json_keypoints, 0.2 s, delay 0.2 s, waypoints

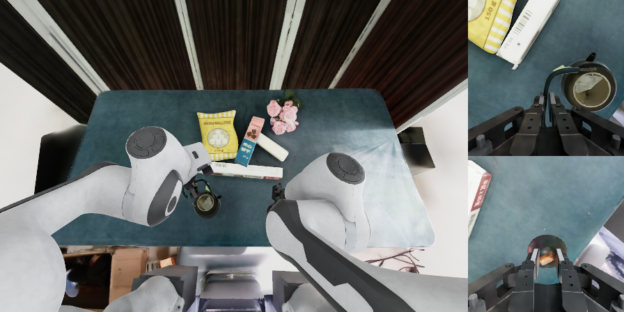R 285 -138 123, -9 17 -98, -87 -49 -1, 21. L 356 144 144, 6 -3 -100, -85 -53 -3, 5. Camera 183 -10 775, 40 3 -92, 4 -100 -2
{"right": {"points": [295.3, -159.0, 240.9, 302.9, -128.1, 123.4, 267.3, -148.0, 122.9]}, "left": {"points": [349.8, 147.1, 264.1, 345.8, 137.0, 143.9, 367.2, 150.2, 144.7]}}

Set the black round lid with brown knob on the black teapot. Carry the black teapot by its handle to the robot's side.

{"right": {"points": [283.7, -37.7, 245.7, 296.4, -16.5, 127.8, 276.1, -14.1, 127.8]}, "left": {"points": [338.1, 133.5, 204.6, 320.9, 106.7, 88.5, 333.6, 121.7, 84.9]}}
